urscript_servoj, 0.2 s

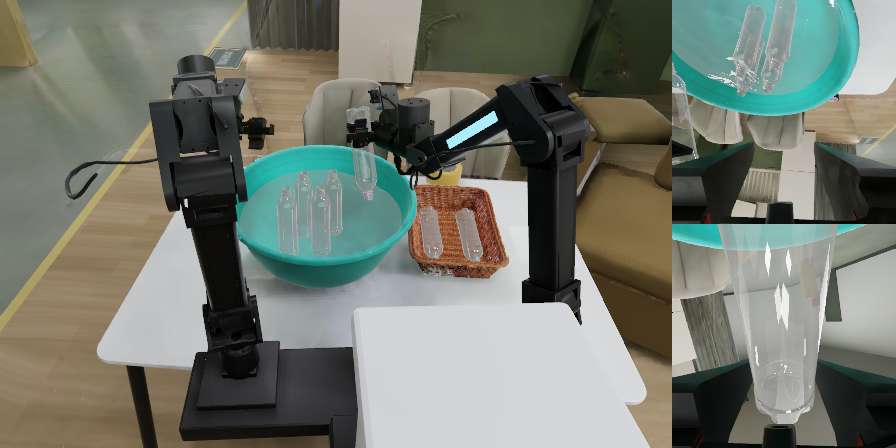R joints 28 110 64 37 -3 9, 491 21 368, 84 51 -17, -48 86 18, 50. L joints 12 80 67 -35 24 16, 384 261 387, 67 -28 -68, 29 95 -11, 55. Camera -466 128 847, 78 -5 -62, -5 -100 1
servoj([0.4892, 1.9147, 1.1131, 0.6433, -0.0511, 0.1596]) # right
rq_move(107) # right
servoj([0.2118, 1.3910, 1.1632, -0.6051, 0.4235, 0.2846]) # left
rq_move(91) # left

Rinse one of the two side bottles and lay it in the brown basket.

servoj([0.4739, 1.8971, 1.1242, 0.6205, -0.0737, 0.1542]) # right
rq_move(229) # right
rq_move(88) # left
